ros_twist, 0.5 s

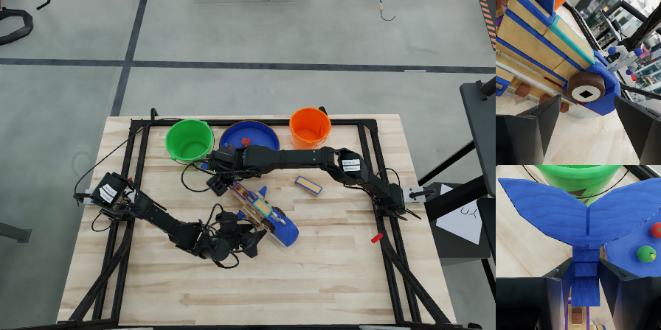R 111 87 114, 35 36 -86, 71 -70 0, 26. L -84 -10 94, 38 -85 -36, -50 -51 70, 59. Camera -297 9 1021, 43 1 -90, -1 -100 -2

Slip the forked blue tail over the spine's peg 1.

right_twist: {linear: {x: -0.007, y: 0.012, z: -0.016}, angular: {x: 0.03, y: 0.00, z: 0.00}}
right_gripper: {position: 0.012}
left_twist: {linear: {x: 0.000, y: 0.000, z: 0.000}, angular: {x: 0.00, y: 0.00, z: 0.00}}
left_gripper: {position: 0.058}
